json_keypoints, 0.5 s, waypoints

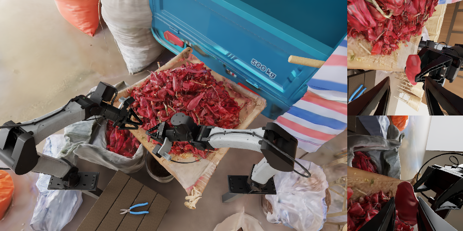R 161 56 645, 16 88 -44, 8 44 90, 30. L 199 114 660, -18 -86 -49, -5 -49 87, 49. Camera -193 -25 1428, 50 -1 -87, 2 -100 3
{"right": {"points": [141.4, -49.4, 698.6, 159.2, 45.4, 622.9, 163.2, 67.3, 668.0]}, "left": {"points": [219.8, 217.2, 718.0, 196.9, 97.6, 690.0, 200.2, 131.4, 629.3]}}

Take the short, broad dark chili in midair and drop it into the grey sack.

{"right": {"points": [141.5, -49.7, 698.6, 159.4, 45.5, 623.8, 163.3, 66.5, 666.8]}, "left": {"points": [222.0, 216.2, 727.9, 201.1, 96.3, 699.9, 206.2, 129.7, 639.2]}}
